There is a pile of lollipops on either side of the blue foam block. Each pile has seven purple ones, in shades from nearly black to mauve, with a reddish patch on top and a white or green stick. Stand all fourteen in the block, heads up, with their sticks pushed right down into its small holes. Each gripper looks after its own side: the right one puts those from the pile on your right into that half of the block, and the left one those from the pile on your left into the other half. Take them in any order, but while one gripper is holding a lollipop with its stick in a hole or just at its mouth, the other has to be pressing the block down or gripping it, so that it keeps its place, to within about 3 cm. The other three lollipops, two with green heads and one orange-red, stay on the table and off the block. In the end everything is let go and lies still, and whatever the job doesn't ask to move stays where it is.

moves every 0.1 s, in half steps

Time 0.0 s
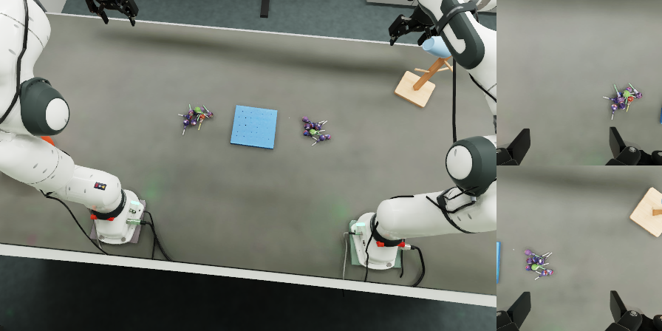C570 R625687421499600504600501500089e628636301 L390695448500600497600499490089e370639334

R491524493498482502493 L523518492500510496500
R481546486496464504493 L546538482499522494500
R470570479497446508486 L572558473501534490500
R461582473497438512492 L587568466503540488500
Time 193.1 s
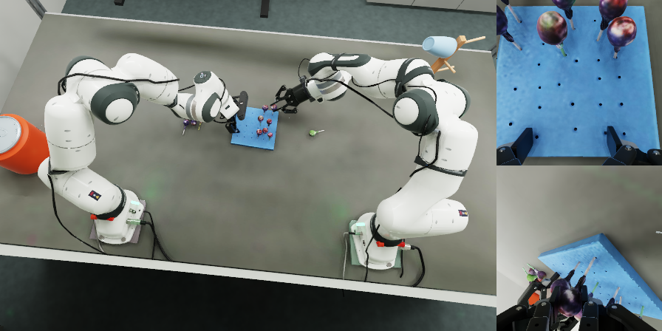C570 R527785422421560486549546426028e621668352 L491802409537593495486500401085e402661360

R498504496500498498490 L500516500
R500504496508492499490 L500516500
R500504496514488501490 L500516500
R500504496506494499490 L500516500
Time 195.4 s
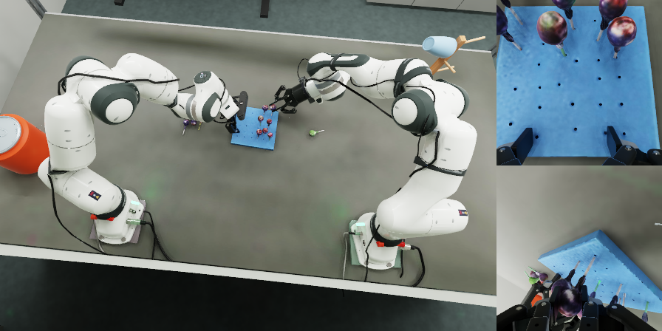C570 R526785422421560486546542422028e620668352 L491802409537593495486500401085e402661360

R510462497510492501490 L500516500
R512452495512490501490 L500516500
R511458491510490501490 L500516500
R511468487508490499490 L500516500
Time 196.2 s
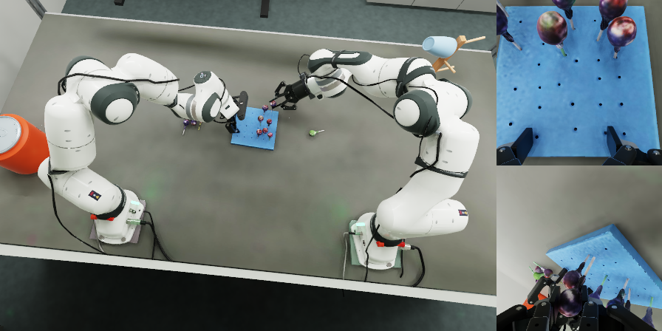C570 R526781424422561487548545425028e620666351 L491802409537593495486500401085e402661360

R512510483504494500490 L500516500
R513512485504494500490 L500516500
R513512487504494500490 L500516500
R513512487504494500490 L500516500
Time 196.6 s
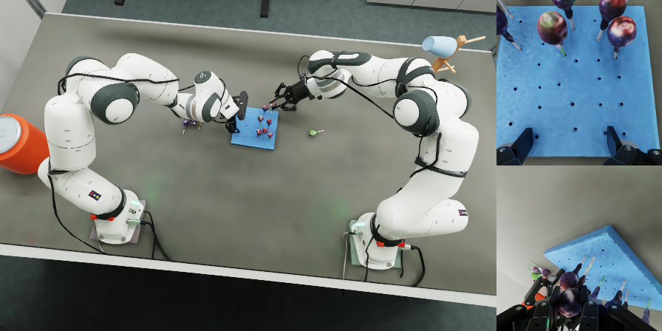C570 R526782423422561486548545425028e620666351 L491802409537593495486500401085e402661360

R511510489504494500490 L500516500
R511510489504496500490 L500516500
R511508491504496500490 L500516500
R511508491504496500490 L500516500
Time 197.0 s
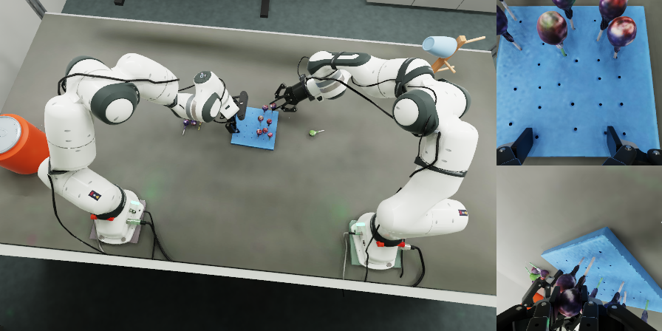C570 R526783423422560486548545425028e620667352 L491802409537593495486500401085e402661360

R509508493504496500490 L500516500
R509510493504496500490 L500516500
R509510493506496499490 L500516500
R510510495506496499490 L500516500
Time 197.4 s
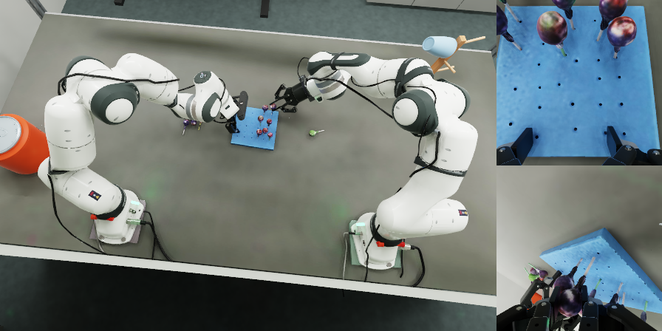C570 R526784422422560486548545425028e620667352 L491802409537593495486500401085e402661360

R510510495506496499490 L500516500
R510508495506496499490 L500516500
R510508497506496499490 L500516500
R510510497506496499490 L500516500
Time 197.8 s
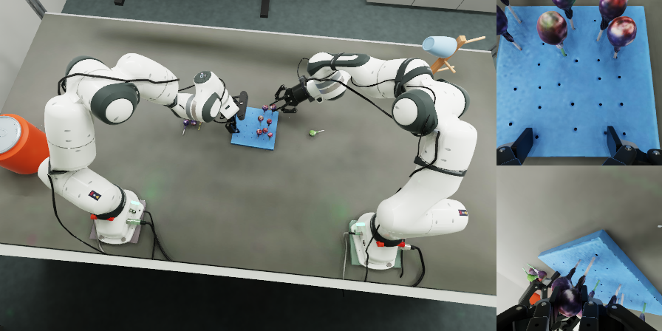C570 R526785422422560485549545425028e620667352 L491802409537593495486500401085e402661360

R510508497506496499490 L500516500
R508506497506496499490 L500516500
R508504499 L500516500
R508504499 L500516500
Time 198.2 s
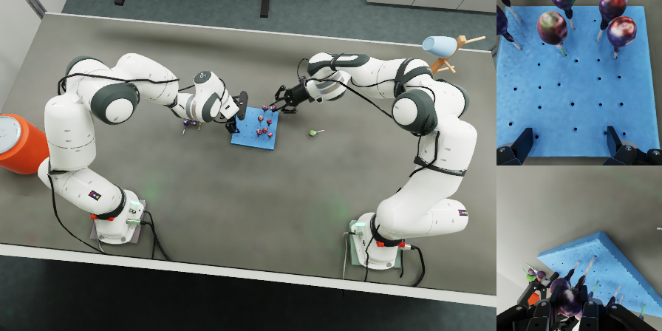C570 R526785422422560485549545425028e620668352 L491802409537593495486500401085e402661360

R508504499 L500516500
R508504499 L500516500
R508504499 L500516500
R508504499 L500516500
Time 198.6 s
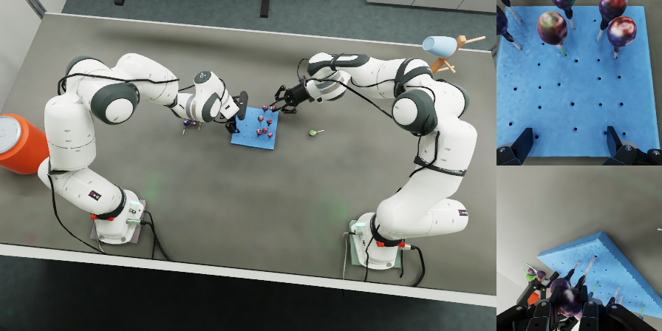C570 R526785422422560485549546426028e620668352 L491802409537593495486500401085e402661360

R508504499 L500516500
R508488499 L500516500
R510474499 L500516500
R512462499 L500516500
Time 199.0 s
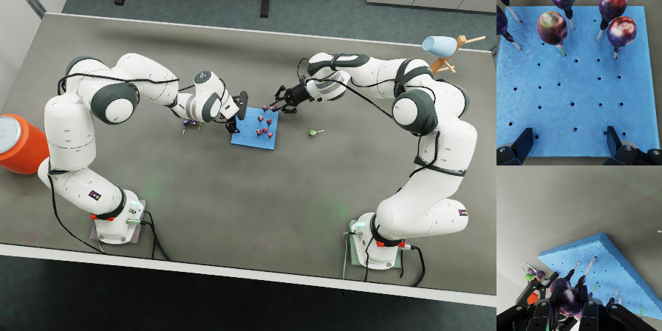C570 R527785422422561485550547427028e620667352 L491802409537593495486500401085e402661360

R510452499 L500516500
R508454495 L500516500
R505462489 L500516500
R502476484 L500516500
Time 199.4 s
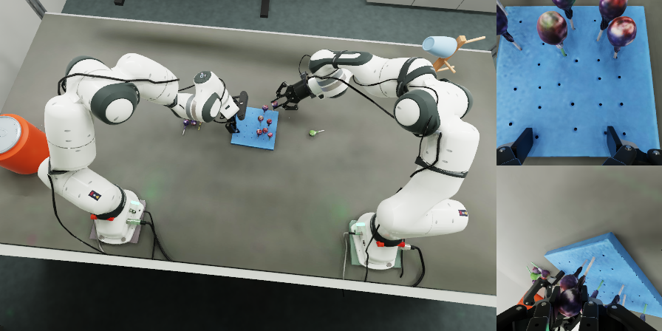C570 R528782425422561487550549428028e620666351 L491802409537593495486500401085e402661360

R502488480494500501490 L500516500
R502494480492500501490 L500516500
R502498480492500501490 L500516500
R502498484494500501490 L500516500
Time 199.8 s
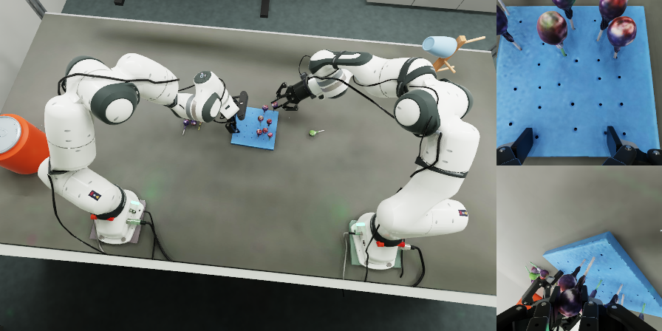C570 R528782424422561487550548428028e620666351 L491802409537593495486500401085e402661360

R503500486494502501490 L500516500
R501502488 L500516500
R501502488 L500516500
R501502490 L500516500
